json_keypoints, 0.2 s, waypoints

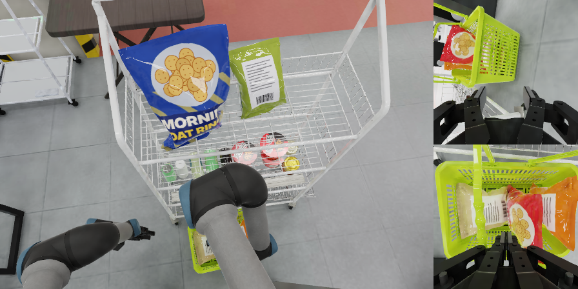R 283 -45 321, 5 -8 -100, 5 -100 8, 1. L 374 301 200, -20 -82 -53, -15 56 -81, 50. Camera 152 1 1651, 42 -7 -91, -15 -99 1
{"right": {"points": [277.3, -35.5, 440.2, 282.5, -34.5, 319.8, 283.6, -55.6, 321.6]}, "left": {"points": [397.8, 399.5, 263.6, 369.0, 320.2, 171.4, 379.5, 280.9, 228.5]}}

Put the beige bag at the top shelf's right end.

{"right": {"points": [279.0, -22.9, 440.2, 284.9, -19.8, 319.9, 286.1, -39.8, 321.1]}, "left": {"points": [397.8, 399.5, 263.7, 369.0, 320.2, 171.5, 379.6, 281.0, 228.5]}}
